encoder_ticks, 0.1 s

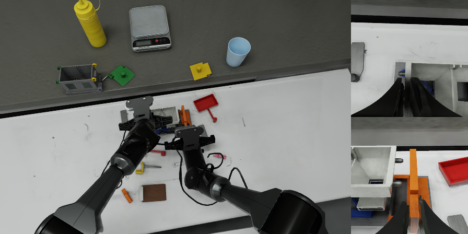R joints 44 115 -56 69 -40 -38, 417 -72 60, 86 1 -51, 1 -100 0, 8. L joints -37 118 -91 30 40 -55, 459 55 94, 57 0 -82, 0 -100 0, 5. Camera 161 1 794, 38 -5 -92, -14 -99 0
2549,3358,1416,2835,1589,1613,8,1625,3392,1017,2385,2498,1426,5

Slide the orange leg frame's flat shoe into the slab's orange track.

2540,3350,1429,2836,1588,1617,0,1625,3392,1017,2385,2498,1426,0
